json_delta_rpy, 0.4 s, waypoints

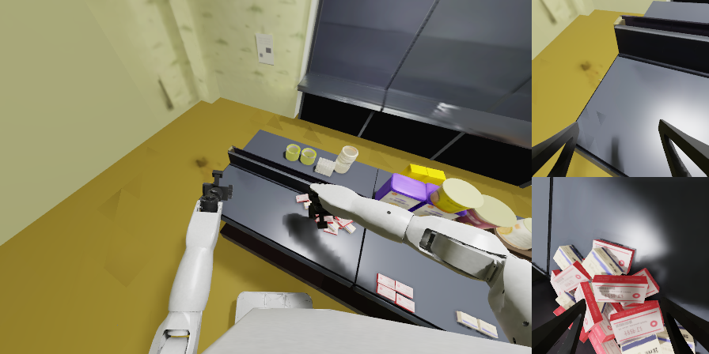R 495 -231 77, -15 -39 -91, 7 91 -41, 82. L 605 294 178, 79 7 -61, -1 -99 -14, 89. Base. Camera 158 60 896, 58 1 -82, 2 -100 0

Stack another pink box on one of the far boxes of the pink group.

{"right": {"position": {"x": -0.2, "y": -3.5, "z": -3.5}, "rotation": {"roll": -0.2, "pitch": 0.2, "yaw": 0.0}}, "left": {"position": {"x": 0.0, "y": 0.0, "z": 0.2}}}
